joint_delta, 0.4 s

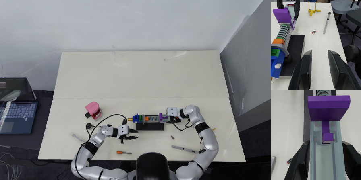R joints -70 -59 63 26 38 9 72, 328 -123 107, 2 64 -76, 100 -3 0, 40. L joints -43 80 -48 -15 -61 2 -55, 228 62 149, -3 -92 -38, -100 2 3, 23. Camera -9 57 1138, 45 0 -89, -2 -100 -1

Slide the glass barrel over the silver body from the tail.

R491515505483503526480460 L500500500500500500500499
